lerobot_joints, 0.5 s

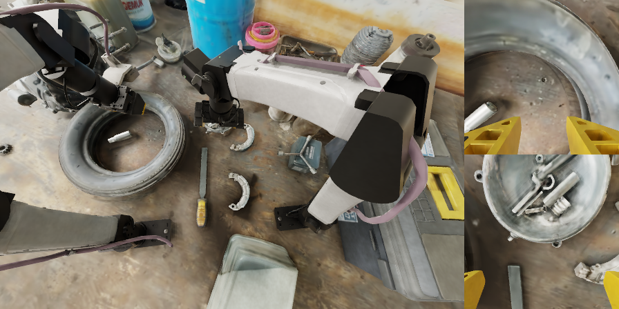R joints 41 111 89 -58 6 46, 314 -5 106, 19 5 -98, -8 -99 -7, 94. L joints 2 98 80 -61 12 19, 358 248 145, 21 -19 -96, -31 -94 12, 34. Camera 44 1 542, 34 -8 -94, -10 -99 5
{"right_j1.pos": 41.2, "right_j2.pos": 111.2, "right_j3.pos": 89.1, "right_j4.pos": -58.0, "right_j5.pos": 5.6, "right_j6.pos": 46.4, "right_grip.pos": 100, "left_j1.pos": 2.4, "left_j2.pos": 97.6, "left_j3.pos": 80.4, "left_j4.pos": -60.8, "left_j5.pos": 11.8, "left_j6.pos": 18.6, "left_grip.pos": 36}

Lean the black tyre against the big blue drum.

{"right_j1.pos": 44.4, "right_j2.pos": 119.3, "right_j3.pos": 105.4, "right_j4.pos": -64.3, "right_j5.pos": 1.0, "right_j6.pos": 42.6, "right_grip.pos": 100, "left_j1.pos": 15.8, "left_j2.pos": 93.4, "left_j3.pos": 79.0, "left_j4.pos": -65.3, "left_j5.pos": 9.1, "left_j6.pos": 22.3, "left_grip.pos": 36}
